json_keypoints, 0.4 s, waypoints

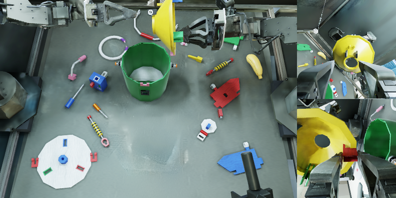R 111 -68 232, 1 99 -13, 17 -13 -98, 24. L 129 61 292, 9 -100 1, -63 -5 77, 53. Camera -374 3 836, 44 2 -90, 3 -100 -1
{"right": {"points": [109.7, -186.7, 247.6, 107.1, -64.8, 253.4, 114.8, -70.7, 210.1]}, "left": {"points": [118.1, 180.9, 290.7, 106.2, 59.4, 319.8, 152.3, 63.3, 263.2]}}

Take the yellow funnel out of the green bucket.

{"right": {"points": [117.3, -189.3, 238.0, 109.3, -69.2, 239.6, 112.6, -70.4, 219.9]}, "left": {"points": [116.4, 162.8, 298.6, 102.8, 42.7, 331.8, 148.7, 43.9, 275.2]}}
